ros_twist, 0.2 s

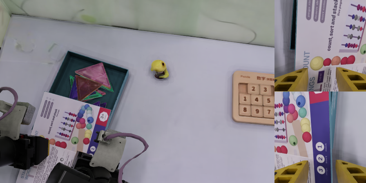R 172 110 51, 53 28 -80, -9 -92 -38, 34. L 194 239 48, 37 -39 -84, -10 -92 39, 34. Camera 56 -2 817, 35 4 -94, 11 -99 0

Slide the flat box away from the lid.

right_twist: {linear: {x: 0.000, y: -0.007, z: 0.013}, angular: {x: -0.01, y: -0.01, z: 0.01}}
right_gripper: {position: 0.034}
left_twist: {linear: {x: 0.002, y: 0.006, z: 0.013}, angular: {x: 0.02, y: 0.04, z: 0.03}}
left_gripper: {position: 0.034}
